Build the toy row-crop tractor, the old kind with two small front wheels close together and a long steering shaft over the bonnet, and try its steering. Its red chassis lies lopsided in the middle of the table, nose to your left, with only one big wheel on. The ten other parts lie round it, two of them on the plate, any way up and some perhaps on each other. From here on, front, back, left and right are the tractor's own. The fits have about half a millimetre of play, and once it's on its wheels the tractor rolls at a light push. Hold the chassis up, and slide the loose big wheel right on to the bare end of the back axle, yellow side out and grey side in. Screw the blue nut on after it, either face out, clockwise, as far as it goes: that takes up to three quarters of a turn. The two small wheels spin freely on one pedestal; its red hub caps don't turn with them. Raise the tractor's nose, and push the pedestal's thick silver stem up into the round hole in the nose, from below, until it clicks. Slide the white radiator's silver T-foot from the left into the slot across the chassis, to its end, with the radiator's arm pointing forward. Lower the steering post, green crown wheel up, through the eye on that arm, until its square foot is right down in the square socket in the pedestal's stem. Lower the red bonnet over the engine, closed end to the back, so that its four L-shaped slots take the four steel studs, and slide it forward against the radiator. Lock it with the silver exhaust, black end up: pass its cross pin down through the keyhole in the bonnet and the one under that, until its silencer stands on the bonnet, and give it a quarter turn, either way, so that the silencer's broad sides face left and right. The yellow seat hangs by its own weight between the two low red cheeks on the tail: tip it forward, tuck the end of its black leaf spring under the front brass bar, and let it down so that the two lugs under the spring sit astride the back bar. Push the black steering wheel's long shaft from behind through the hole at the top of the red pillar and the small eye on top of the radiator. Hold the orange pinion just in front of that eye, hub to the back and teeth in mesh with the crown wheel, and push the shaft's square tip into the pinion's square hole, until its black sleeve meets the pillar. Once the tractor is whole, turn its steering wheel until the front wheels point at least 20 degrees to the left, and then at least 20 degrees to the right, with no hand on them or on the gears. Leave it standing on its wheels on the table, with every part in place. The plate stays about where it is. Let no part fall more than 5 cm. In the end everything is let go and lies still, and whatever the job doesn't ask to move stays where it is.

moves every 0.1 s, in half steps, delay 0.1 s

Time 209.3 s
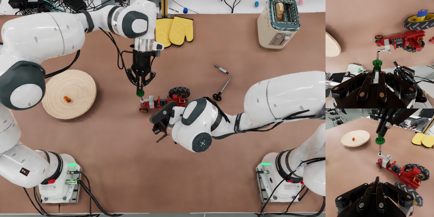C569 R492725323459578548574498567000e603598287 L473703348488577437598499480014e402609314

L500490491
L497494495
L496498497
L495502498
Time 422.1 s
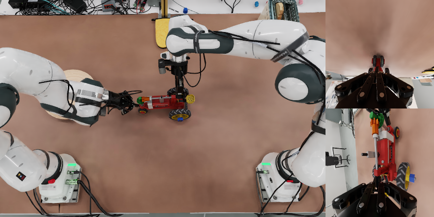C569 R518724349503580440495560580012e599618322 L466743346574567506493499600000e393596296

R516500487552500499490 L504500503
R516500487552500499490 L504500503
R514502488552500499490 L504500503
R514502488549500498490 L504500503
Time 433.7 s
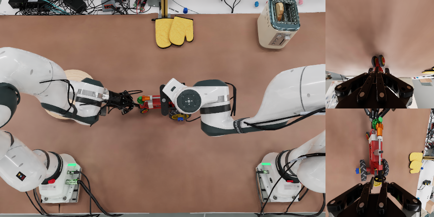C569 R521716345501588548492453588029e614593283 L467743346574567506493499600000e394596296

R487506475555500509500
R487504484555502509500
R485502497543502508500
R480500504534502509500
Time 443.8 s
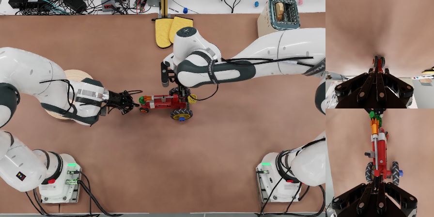C569 R521724349501597476495524597014e608603307 L467743346574567506493499600000e393596296

R481504503475500500490
R485502501475500500490
R488502500479500500490
R487502498484500500490
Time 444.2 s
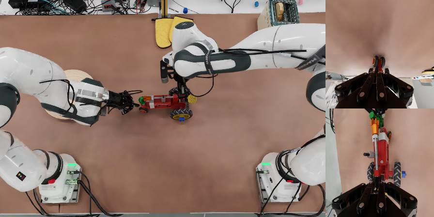C569 R520724349502594465495535594014e607606312 L467743346574567506493499600000e393596296

R489502497488500500490
R489502497491500500490
R490504499494500501490
R490504499494502501490
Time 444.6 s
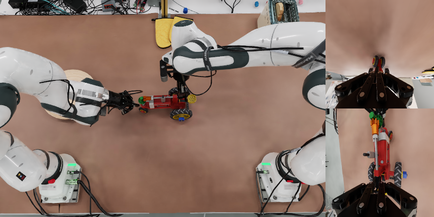C569 R520724349502592462494538592014e606608314 L467743346574567506493499600000e393596296

R492502498494502501490
R492502498494502501490
R493502499
R494502501
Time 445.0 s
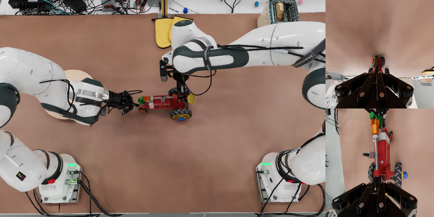C569 R519724349502592461494539592014e606608314 L467743346574567506493499600000e393596296

R496502500
R496502500
hold
hold
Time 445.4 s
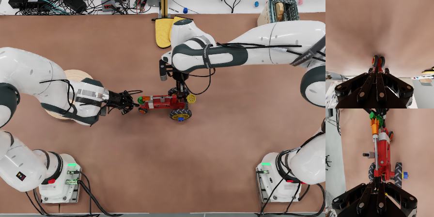C569 R519724349501591459494541591014e606609316 L467743346574567506493499600000e393596296

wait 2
R496502502
R496502505497502499490
R495502507491502500490
R495502507486502499490
R497502506479500500490
R498504505477500499490
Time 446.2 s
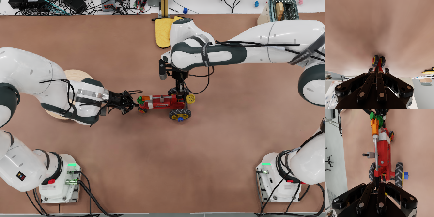C569 R518724349501590455495545589014e606611317 L467743346574567506493499600000e393596296

R502504504477498499490
R504502503477498499490
R504502500483498498490
R506502499487496498490
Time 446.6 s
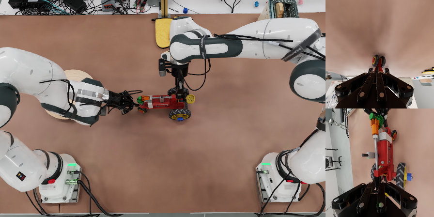C569 R518724349502584446496554584014e604615322 L467743346574567506493499600000e393596296

R506502499493496499490
R506502499
R507502501
R507502501
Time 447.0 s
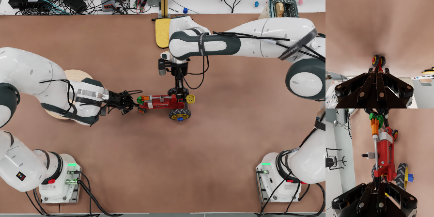C569 R518724349502582443496557582014e604617324 L467743346574567506493499600000e393596296

R507502501
R507502501
R507502501
R506502499
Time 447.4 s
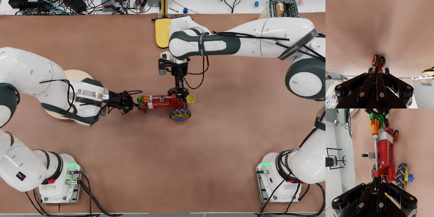C569 R518724349502582442495558581014e604618324 L467743346574567506493499600000e393596296

R504502500
R504502500
R504502500
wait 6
R504502498
R504500495504500498490 L498500501
R506500494508500498490 L492494502
R507500492512500498490 L486490503
R508502493520500498490 L475478504
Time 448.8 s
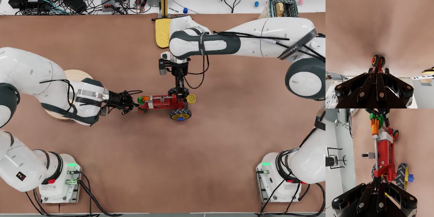C569 R518724349502581442495558581014e604617324 L467743346574567506493499600000e393596296

R508502493527500499490 L466464505500502500500
R508502493531500499490 L468448499500504500500
R509502495533502498490 L474436494502506499500
R507502496531502499490 L483428489
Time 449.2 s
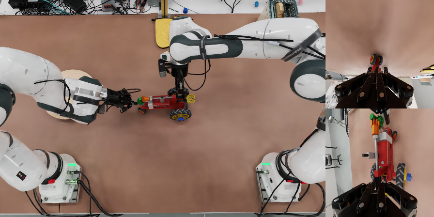C569 R518724349502586449493551586014e605614321 L465740348574567506494499600000e391595294

R506502499530504500490 L490424485
R507502501525504500490 L494432485
R505502502521504500490 L499442482497504504500
R505502502515504499490 L503460480496504505500
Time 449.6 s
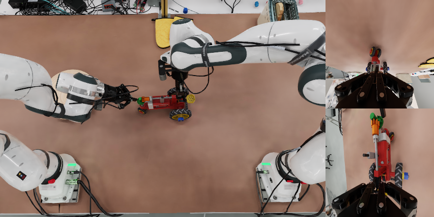C569 R518724349502591458493542590014e606610317 L465730349575565506494498600000e386592287

R505502502512504498490 L505474479496504505500
R505502502511504499490 L504488482497504504500
R505502502510504497490 L502496483498504505500
R505502502510504497490 L501500486498502505500
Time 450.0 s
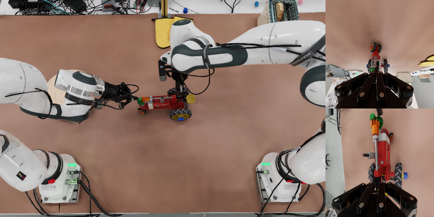C569 R518724349502591460492540591014e606609316 L467725348575566505494499600000e384591283

R505502502508504498490 L503500485
R505502502506504499490 L504498486
R505502502 L506498485
R503502501 L504498486
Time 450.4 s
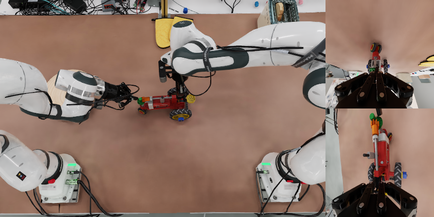C569 R518724349501593463493537593014e606608314 L467725348575566505494499600000e384591283

L504500486
L502500487
L502500487
L502500487
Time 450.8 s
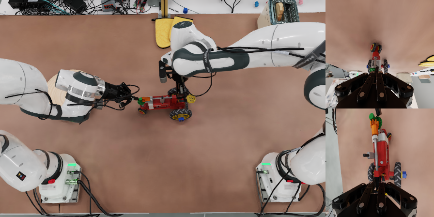C569 R518724349501593464494536593014e606607313 L467725348575566505494499600000e384591283

L503500489
L501500490
L501500490
L502500492
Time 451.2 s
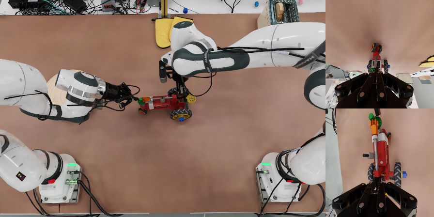C569 R519724349501593464494536593014e607607313 L468725347574567505494499600000e384590282

L501500493
L501500493
L500500496
L500500496
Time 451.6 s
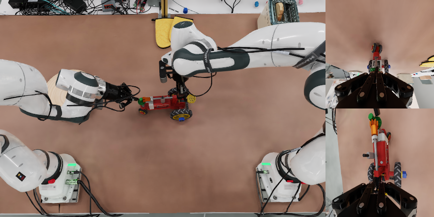C569 R519724349502593464494536593014e607607313 L468725347574567504495499600000e384590282

L500500496
L500500496
L500500496
L500500496
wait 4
L499502494
L499502489500498500500
L499502489500494500500
L499502489500492500500
R496502502 L500502491500492500500
R496502502 L503502494
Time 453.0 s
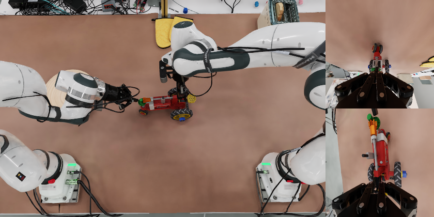C569 R519724349502593464494536593014e607607313 L468725345574567504495500600000e383590281

R496502502 L503498510503492501500
R496502500 L505494522504492500500
R496502500 L506494528504492500500
R494502501 L506494531504490500500
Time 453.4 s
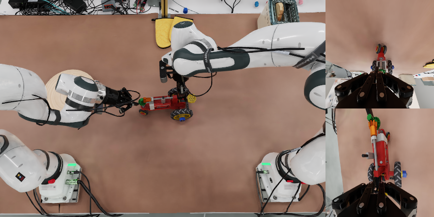C569 R519724349502593464495536593014e607607313 L468726341574568502496501600000e383590280

R494502501 L506494531504490500500
R495502503 L506494531504490500500
R494502501 L506494531504490500500
R494502501 L506494531504492500500
R494502501 L506494531504494500500
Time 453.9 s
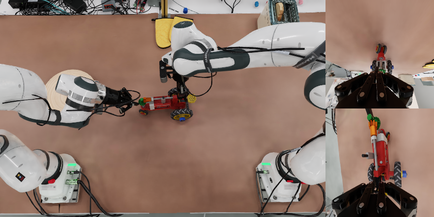C569 R519724349502593464495536593014e607607313 L468726341574567503494501600000e383590280

R494502501 L505496529504496500500
R494502501 L504496525
R494502501 L504502516
R494502501 L501504511
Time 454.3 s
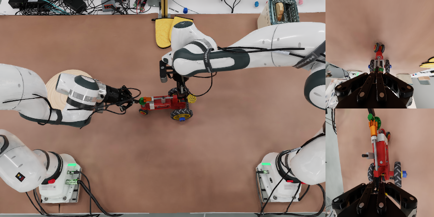C569 R519724349502593464495536593014e607607313 L469725344574567506492500600000e383590280

R494502501 L501506506
R494502501 L498508505
R494502501 L497510504
R494502501 L497510504
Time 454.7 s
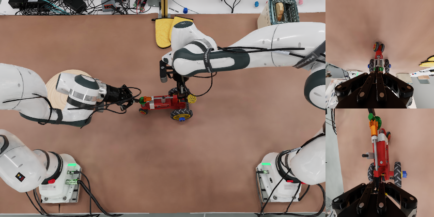C569 R519724349502593464496536593014e607607313 L469724345574567507492499600000e383590280

R494502501 L497510504
R494502501 L496510502
R494502501 L496510502
R494502501 L496510502
R494502501 L496510502
R494502501499498503516 L498510501
R494502501499498503516 L498510501
R494502501499498503516 L498510501
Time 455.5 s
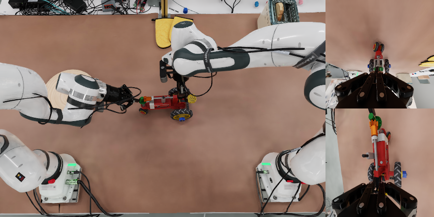C569 R520724349502593464496536593018e607607313 L469724345574567507492499600000e383590280

R490498503499498503508 L497508499
R488494507 L495508498
R486492508 L492508498
R488492507 L492508498
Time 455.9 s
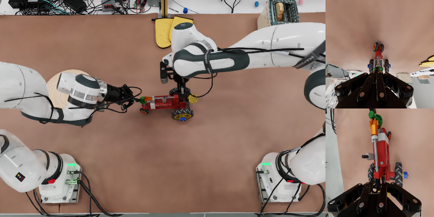C569 R520725348502593463496537593030e607607313 L470724345574567506492499600000e384590281

R489494506 L492508498
R491496505 L492508498
R495498503 L492508498
L492508498
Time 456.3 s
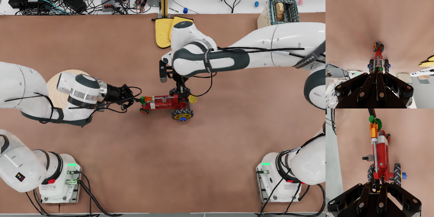C569 R519724349501593464495536593030e607607313 L470724345574567506492499600000e384590281

L492508498
R503500496 L492508498
R503500496 L492508498
R503498496 L492508498
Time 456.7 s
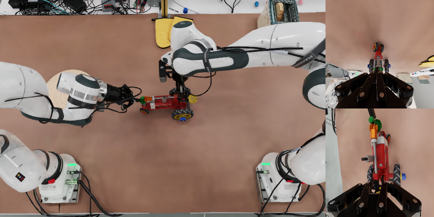C569 R518724349501593464495536593030e606608314 L470724345574567506492499600000e384590281

R501496497 L492508498
R501496497 L492508498
L492508498
L492508498
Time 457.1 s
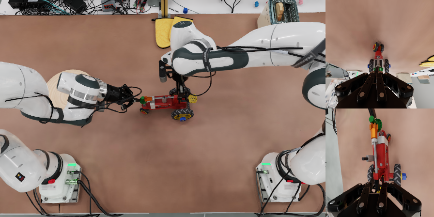C569 R519724349502593463495537593030e606608314 L470724345574567506492499600000e384590281

L492508498
L492508498
L492508498
L492508498
L492508498
R500492504 L489506497
R499484510501502502500 L489504497
R495460521 L480498497501498502500
R495436532504502503500 L474490498
R497418536 L455472497
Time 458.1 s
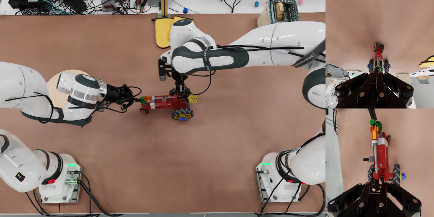C569 R518722351501593463494537593030e606608314 L469725346574567507492499600000e383590281

R503410535501500502500 L440452494502498499500
R508426523499500498500 L430434484
R510446510 L427416474
R508472502 L440416462500502496500
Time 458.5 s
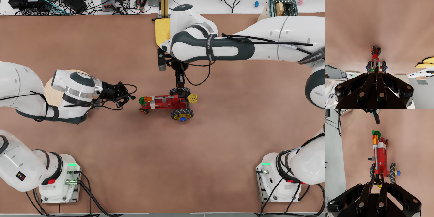C569 R518710355501593464494536593030e607607313 L463724349573568508490499600000e381590280

R506488499 L455426456498504496500
R506494499 L470444457
R506494499 L481460460
R504494500 L486470466
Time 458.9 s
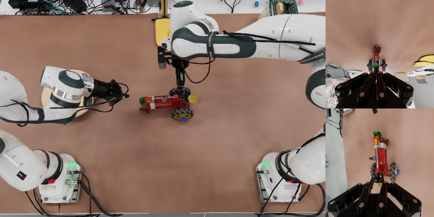C569 R518709356502593463494537593030e607607313 L457717348573568508491498600000e374589272

R504494500 L488474470
R504494500 L489474472
R504494500 L490472474
R504496498 L491470480
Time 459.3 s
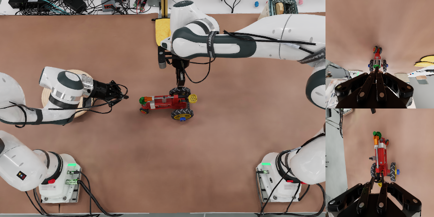C569 R518708356501593463495537593030e608607313 L457718346573569506492500600000e373589270

R504498498 L496466489
R503500496 L499466498504498495500
R503502496 L502470504504498495500
R503504496 L503480505
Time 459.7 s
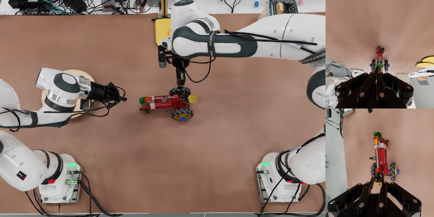C569 R518707356501593463495537593030e608606313 L455716343573568506492501600000e371589267

R504504498 L505490504
R504502498 L505500504
L504506503
L504506503
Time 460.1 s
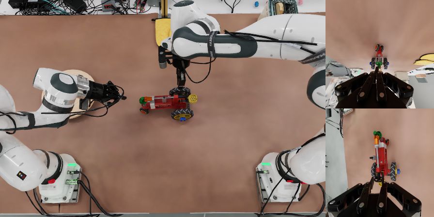C569 R518708355502593463495537593030e608606313 L455713343574567507491499600000e369589264

L502506504
L502506504
L502506504
R496502502 L502506504
R496502502 L502506504
R496502502 L502506504
R496502502 L504506503
L504506503501502502540
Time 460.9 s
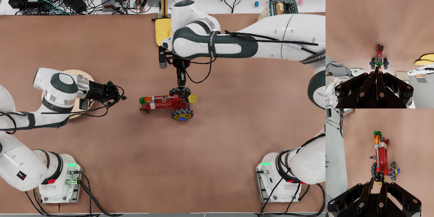C569 R519708355502593463495537593030e608606312 L455713343574567507491500600000e369589264

L504504503501502502540
L503502505501500502540
L502502504500500500540
L500502504500500500540
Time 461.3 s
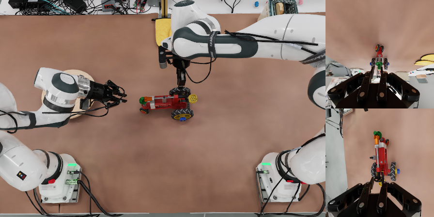C569 R518708355501593464495536593030e608606312 L456714343574567506492500600032e370589265

L499500503500500500532
L498500501502500499521
L500498500502500499508
hold
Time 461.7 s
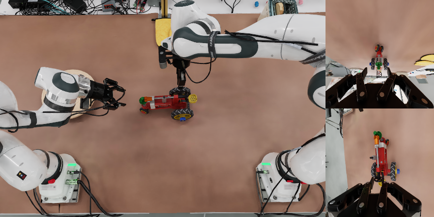C569 R518708355501593464495536593030e608606312 L456714344574567506491500600070e370589265

hold
hold
hold
hold
hold
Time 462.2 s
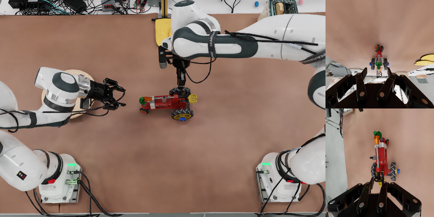C569 R518708355501593464495536593030e608606312 L456714344574567506492500600070e370589265

hold
hold
hold
hold
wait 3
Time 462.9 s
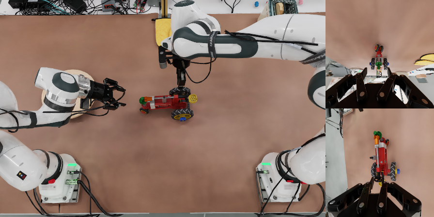C569 R518708355501593464495536593030e608606312 L456714344574567507492499600070e370589265

hold
hold
hold
hold
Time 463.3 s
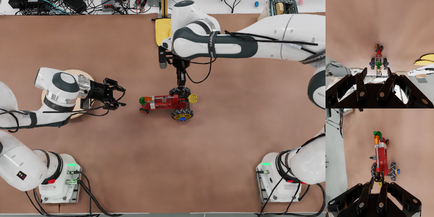C569 R518708355501593463495537593030e608606312 L456714344574567507491499600070e370589265

hold
hold
hold
hold
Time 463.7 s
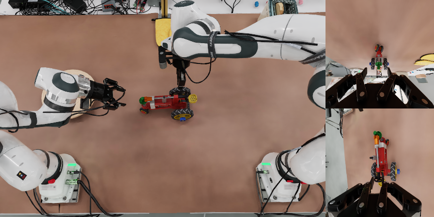C569 R518708355501593463495537593030e608606312 L456714344574567507491499600070e370589265

hold
hold
hold
hold
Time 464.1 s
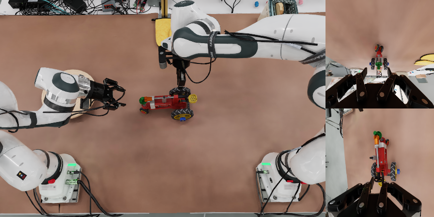C569 R518708355501593463495537593030e608606312 L456714344574567507491500600070e370589265

done
